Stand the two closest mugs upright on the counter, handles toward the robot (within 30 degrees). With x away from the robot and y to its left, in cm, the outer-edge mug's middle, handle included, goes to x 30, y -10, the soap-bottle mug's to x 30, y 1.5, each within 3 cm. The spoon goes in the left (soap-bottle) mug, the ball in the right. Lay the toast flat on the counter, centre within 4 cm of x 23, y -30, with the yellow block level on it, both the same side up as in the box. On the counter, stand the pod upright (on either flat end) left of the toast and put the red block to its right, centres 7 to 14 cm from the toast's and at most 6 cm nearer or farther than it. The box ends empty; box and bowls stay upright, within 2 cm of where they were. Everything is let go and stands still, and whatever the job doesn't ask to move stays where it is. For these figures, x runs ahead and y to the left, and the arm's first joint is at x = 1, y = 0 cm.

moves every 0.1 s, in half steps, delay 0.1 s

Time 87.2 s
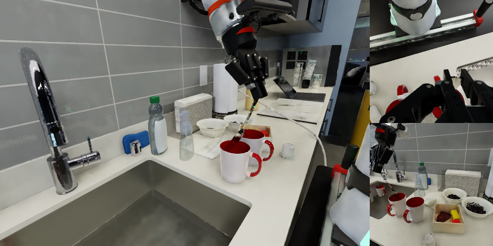C520 R544528358529587460417502445021e600429304

R477590492498502507490
R478582489498502507490
R482572486498502507490
R482562486498502507490
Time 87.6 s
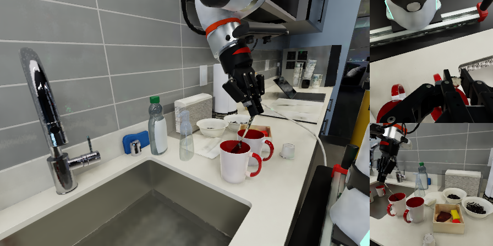C520 R544539359530586459417503444021e597428308

R484554486498504507490
R484546486498504507490
R484540486498504507490
R484536486500502508490
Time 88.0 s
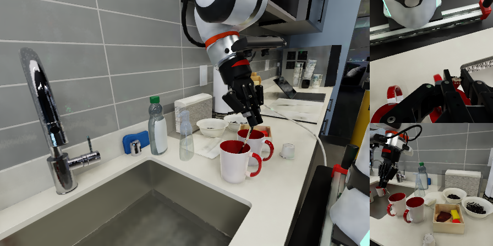C520 R544544359530586458417503445021e595427311

R484536486500502508490
R484534486500502508490
R486534485500502506490
R484528486500504506490
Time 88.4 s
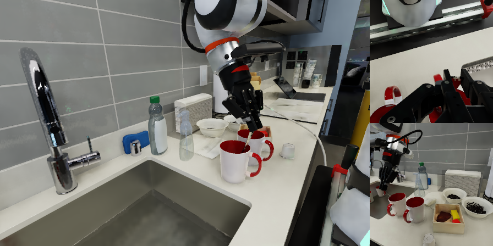C520 R544547358531585458417503444021e594427313

R484522486500504508490
R484518488500504508490
R484516488500502508490
R484514488500502508490
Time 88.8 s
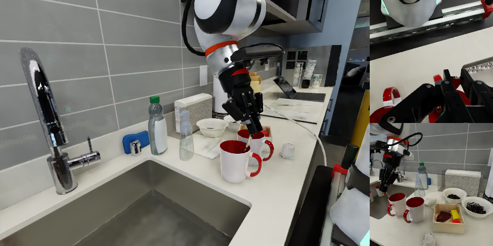C520 R544548358531585458417503445021e593427314

R484514488500502508490
R487512489500502506490
R494508493
R497504497
